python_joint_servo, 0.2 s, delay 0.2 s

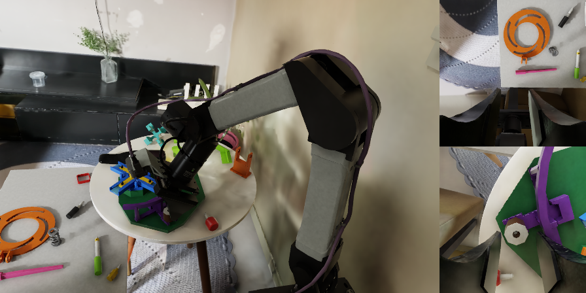R joints 36 98 60 -36 -28 -60, 240 -73 49, -8 52 -85, 99 16 1, 43. L joints -2 78 85 -73 -1 -1, 268 302 239, 42 0 -91, -1 -100 -1, 35. Camera -269 -20 560, 80 -24 -55, -21 -97 11
right.servo_j([0.624, 1.710, 1.044, -0.635, -0.483, -1.047])
right.gripper.move(0.043)
left.servo_j([-0.040, 1.354, 1.483, -1.269, -0.020, -0.021])
left.gripper.move(0.035)

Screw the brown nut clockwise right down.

right.servo_j([0.623, 1.715, 1.041, -0.627, -0.502, -1.052])
right.gripper.move(0.044)
left.servo_j([-0.040, 1.354, 1.479, -1.269, -0.020, -0.021])
left.gripper.move(0.034)
